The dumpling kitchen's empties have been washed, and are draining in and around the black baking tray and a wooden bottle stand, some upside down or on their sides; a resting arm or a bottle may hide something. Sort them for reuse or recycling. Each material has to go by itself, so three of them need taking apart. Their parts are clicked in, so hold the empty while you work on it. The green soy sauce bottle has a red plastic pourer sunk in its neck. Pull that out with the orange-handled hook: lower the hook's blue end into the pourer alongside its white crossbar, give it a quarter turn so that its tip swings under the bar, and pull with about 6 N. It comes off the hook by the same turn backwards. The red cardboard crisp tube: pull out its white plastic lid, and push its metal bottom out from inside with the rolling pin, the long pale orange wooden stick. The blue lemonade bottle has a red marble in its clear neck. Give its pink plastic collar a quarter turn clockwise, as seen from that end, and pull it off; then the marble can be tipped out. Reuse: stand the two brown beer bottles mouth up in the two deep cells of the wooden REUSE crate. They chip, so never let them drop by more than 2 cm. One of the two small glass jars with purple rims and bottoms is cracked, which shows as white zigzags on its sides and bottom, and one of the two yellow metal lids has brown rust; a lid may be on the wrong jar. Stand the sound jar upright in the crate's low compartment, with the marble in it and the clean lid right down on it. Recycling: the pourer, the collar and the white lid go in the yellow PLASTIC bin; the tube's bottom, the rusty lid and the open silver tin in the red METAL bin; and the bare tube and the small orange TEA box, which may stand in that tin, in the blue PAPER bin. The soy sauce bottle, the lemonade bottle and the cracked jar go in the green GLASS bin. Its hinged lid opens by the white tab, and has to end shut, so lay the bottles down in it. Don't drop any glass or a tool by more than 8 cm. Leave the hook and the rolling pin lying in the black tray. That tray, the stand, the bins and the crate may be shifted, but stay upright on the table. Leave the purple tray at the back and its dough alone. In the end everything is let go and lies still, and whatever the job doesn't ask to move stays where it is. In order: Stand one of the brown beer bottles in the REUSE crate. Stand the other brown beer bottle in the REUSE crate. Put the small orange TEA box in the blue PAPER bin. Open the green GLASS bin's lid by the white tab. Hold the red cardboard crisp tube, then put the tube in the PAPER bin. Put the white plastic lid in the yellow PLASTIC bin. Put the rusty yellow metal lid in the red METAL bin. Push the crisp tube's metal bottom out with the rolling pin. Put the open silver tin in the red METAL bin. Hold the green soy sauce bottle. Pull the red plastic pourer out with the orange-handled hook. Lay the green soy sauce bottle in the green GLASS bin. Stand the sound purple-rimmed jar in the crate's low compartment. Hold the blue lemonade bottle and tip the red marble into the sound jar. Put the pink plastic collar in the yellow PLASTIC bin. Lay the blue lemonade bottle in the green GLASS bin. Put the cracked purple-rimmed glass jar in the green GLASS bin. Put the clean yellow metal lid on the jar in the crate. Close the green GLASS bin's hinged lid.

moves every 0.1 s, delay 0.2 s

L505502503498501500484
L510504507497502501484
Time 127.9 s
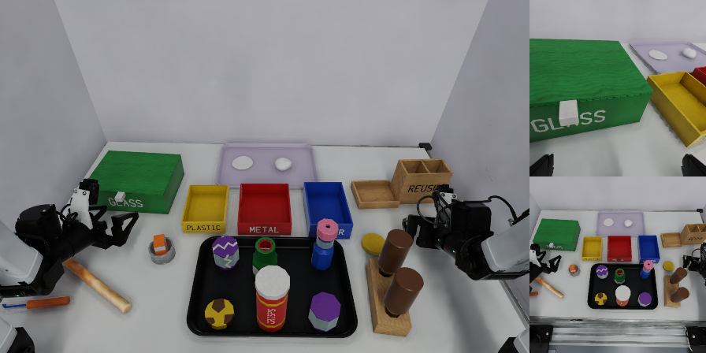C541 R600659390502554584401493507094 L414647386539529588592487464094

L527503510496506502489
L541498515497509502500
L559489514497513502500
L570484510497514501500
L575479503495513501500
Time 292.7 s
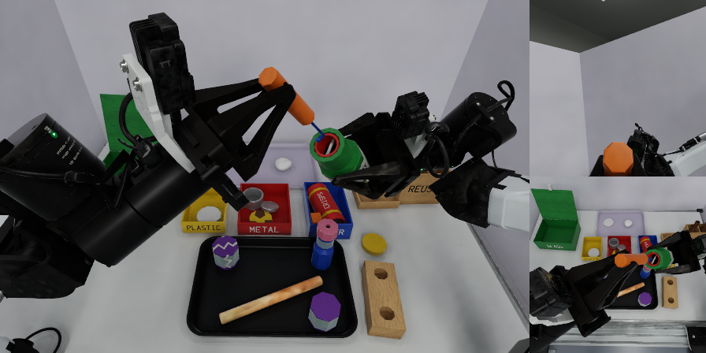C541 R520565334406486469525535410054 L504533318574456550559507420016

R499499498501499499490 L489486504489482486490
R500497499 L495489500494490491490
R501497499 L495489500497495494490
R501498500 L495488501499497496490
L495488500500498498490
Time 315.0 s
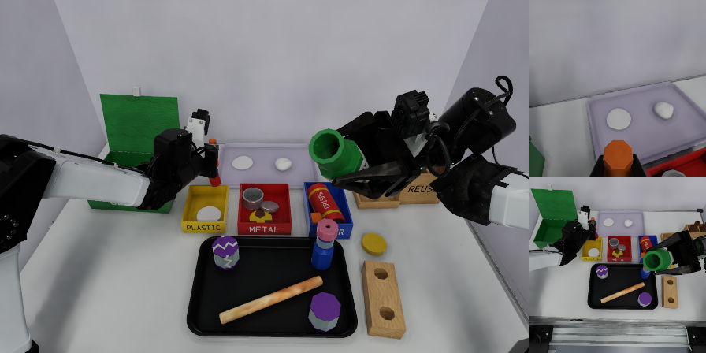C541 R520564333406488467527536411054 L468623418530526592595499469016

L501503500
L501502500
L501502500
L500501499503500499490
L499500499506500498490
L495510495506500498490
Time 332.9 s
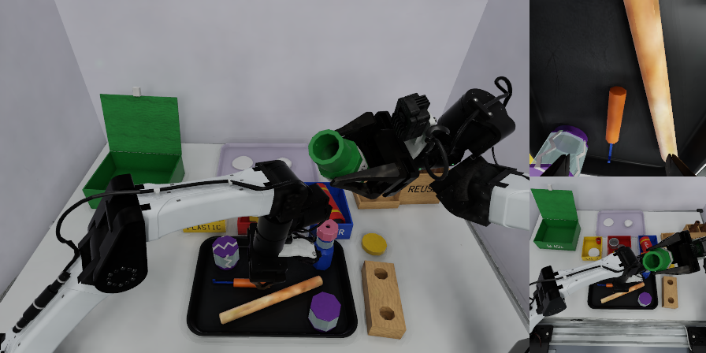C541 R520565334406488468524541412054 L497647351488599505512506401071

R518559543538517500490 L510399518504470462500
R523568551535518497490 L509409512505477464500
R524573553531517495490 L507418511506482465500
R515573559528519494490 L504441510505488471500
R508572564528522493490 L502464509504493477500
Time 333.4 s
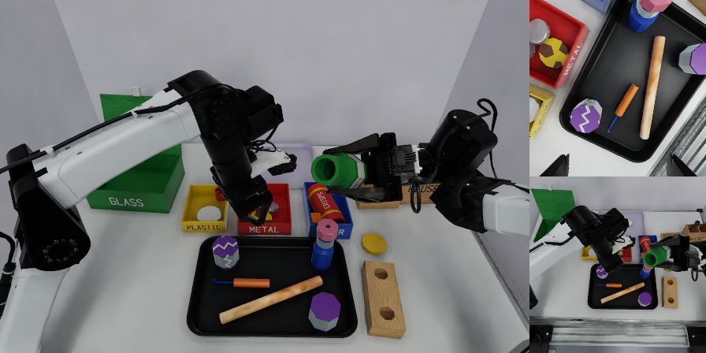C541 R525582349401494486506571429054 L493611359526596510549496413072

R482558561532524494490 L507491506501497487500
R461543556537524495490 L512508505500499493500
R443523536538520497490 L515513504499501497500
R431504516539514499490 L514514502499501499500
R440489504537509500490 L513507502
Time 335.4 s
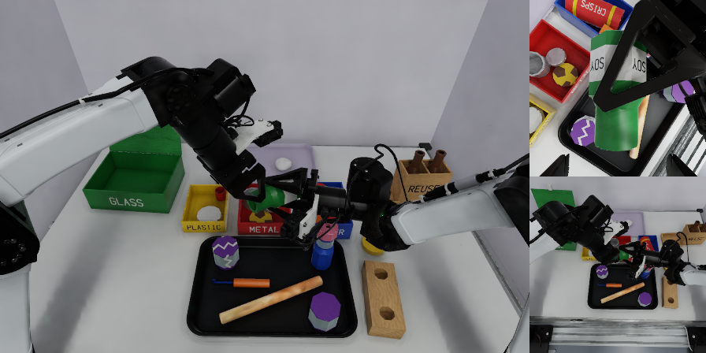C541 R501613370402503522500599488054 L493604362543589516555488417072

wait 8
L504505502502500502500
L509512505503500503500
L513520507504500503500
L517528510503500502500
L516533510502500502500
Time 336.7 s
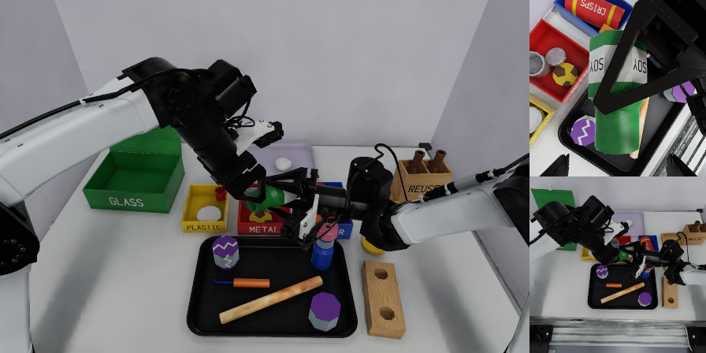C541 R501613370402502521500599488054 L493604362543589517555489417072

L515531511
L512524509502499501500
L510517507502499501500
L507507506501499500500
L503501505501499499500
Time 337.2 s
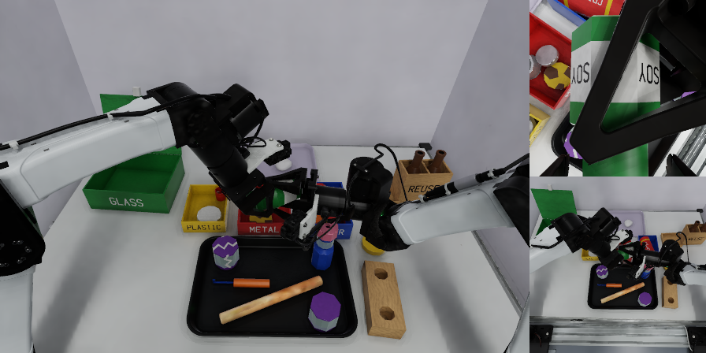C541 R501613370402503521500599487054 L496614363540590516554490417072

L501500505
L502501505
L502501503
L503500503
L503501503500499499460
L502500503500499499460
L502500503500499499460
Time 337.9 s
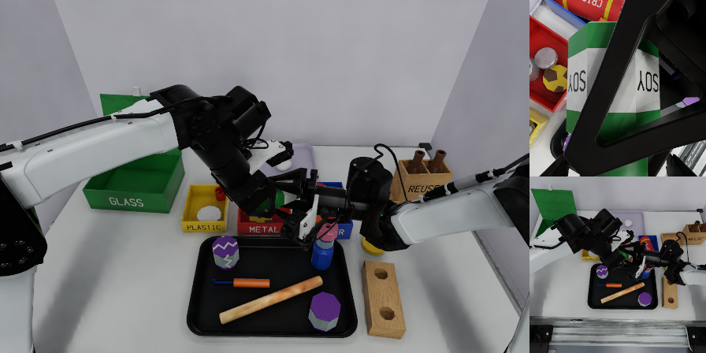C541 R501613370402503521500599487054 L497615363541590516554491416065

L504500502500500499460
L504500502500500499460
L504500502500500499460
L503500502
L503499502
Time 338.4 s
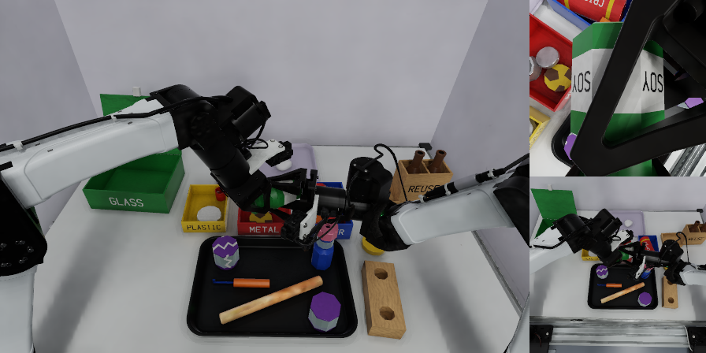C541 R501613370402503520500599487054 L497615363540590517555491417043

L503499502
L503499502
L503498502
R500498501 L502498502
R499498500 L502497502
R499498500 L502497501
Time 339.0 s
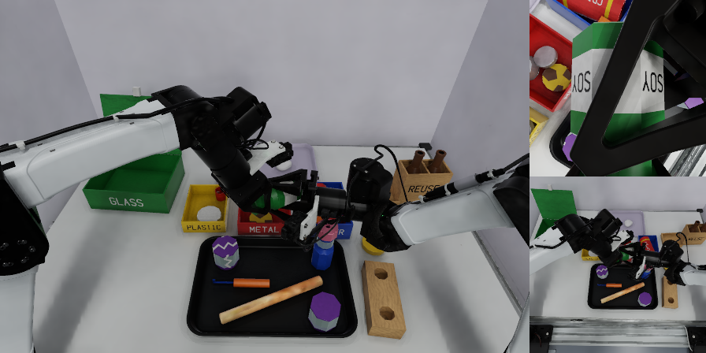C541 R501614370402503520501599486054 L497615363540590516555490417043

R499498500 L502497501
R499498500 L502498501
R499498500 L501498501
R499498500 L501498502
R499498500 L501498502
R499498500 L501498501
R499498500 L501498501
R499498500 L501498501
R499498500 L501498501
R499498500501500500524 L501498501
R499498500501500500524 L501498501
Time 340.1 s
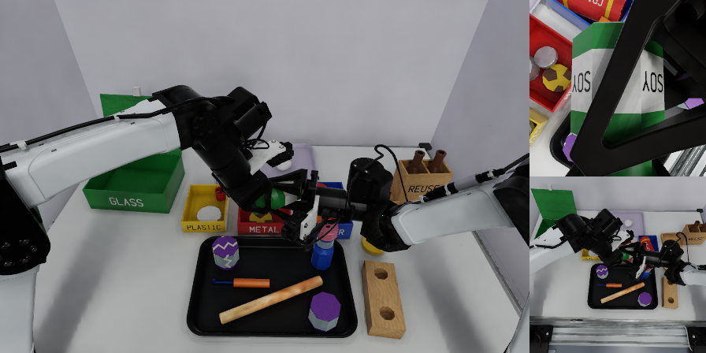C541 R501614370402503521501599486054 L497615363540590516555490417043

R499498500501500500523 L501498501
L500498499
L500498498
L499498498
L500498498
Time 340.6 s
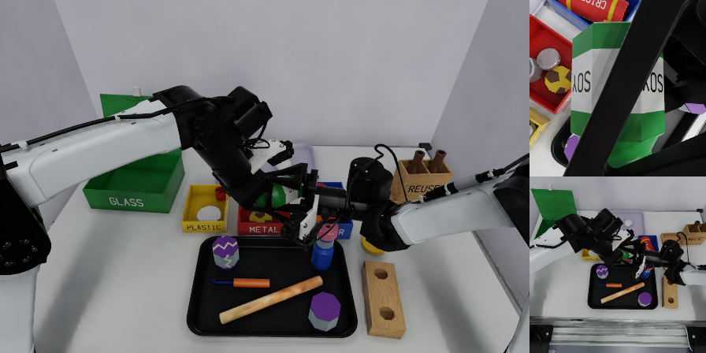C541 R501613370402503521500599488077 L498615364540590517556491417043

L499498498
L499498498
L499498498
R500501499 L499499498
R507502496499498500500 L500499498
R513503493 L499499498
R520504491 L499498499
R527509491498498499500
R531513492497499498500 L497500500
R533514495497499498500 L497500500
R533514495497500498500 L496500500
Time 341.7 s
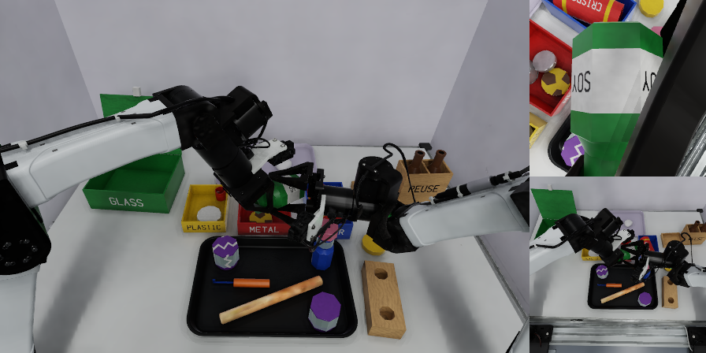C541 R504610367402501518499599490077 L498615364542589516554489417043

R532514493497499498500 L496500500
R531515494496500498500 L496500500
R531515494496500498500 L496500500
R532516499493505498500 L496500500
R534517503490509499500 L497500500
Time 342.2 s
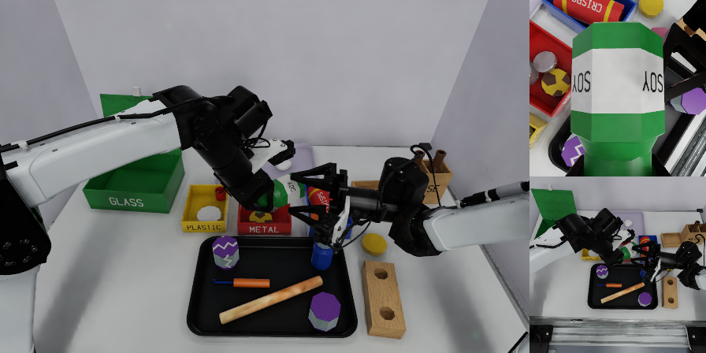C541 R514609365402501518499599490077 L498615364542589516554490417043

R538510509484521504500 L494501506500497501490
R542505515479531508500 L491502513500495501490
R554492519476539517500 L481507526500490502490
R566481524476544524500 L471512539499486503490
R578482527476544529500 L455519554499479505490
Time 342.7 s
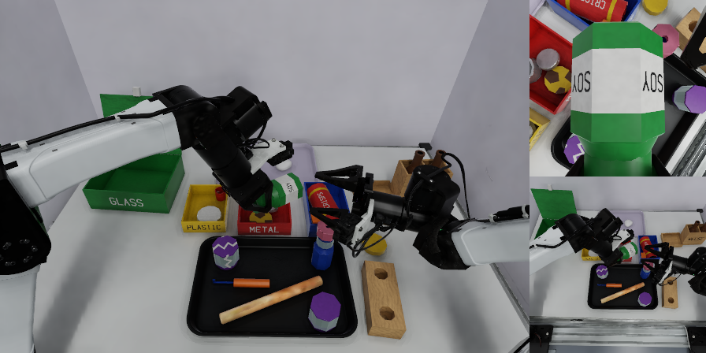C541 R525607365406498534492598482077 L497615365540590517555491417043

R585486529476543532500 L444526562498475507490
R588498534476542530500 L437532565497473508490
R586507536476540527500 L435537564497473508490
R572515532478533522500 L434539562498476506490
R560523526480528518500 L434537561501478504490
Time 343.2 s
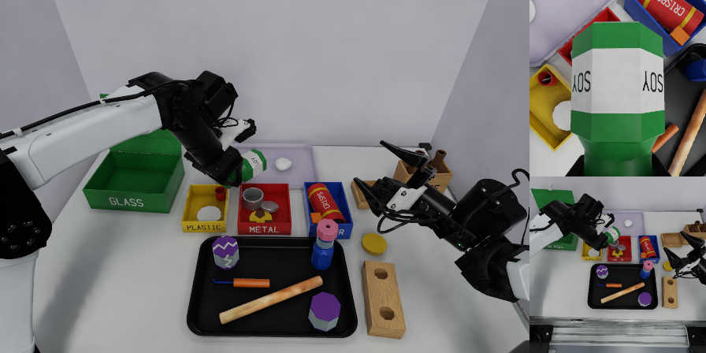C541 R551592371436479574450584480077 L479617385531591528575495434043

R542526518484519512500 L435534560504482500490
R530525511488514508500 L436532561506485498490
R518521508492508504500 L435532559506488497490
R510517507495505501500 L433530557506490496490
R507520507495504499500 L435530551504490496490
